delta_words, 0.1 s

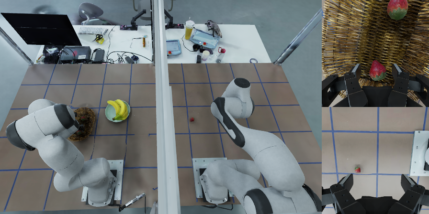R 375 924 439, 1 100 -1, 4 -1 -100, 85. L -593 1208 428, 0 100 0, 98 0 22, 57. Camera 1244, 2 88 47, 100 -2 0

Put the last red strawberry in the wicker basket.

L right 17 up 37 away 2 tipaway 0 open 1
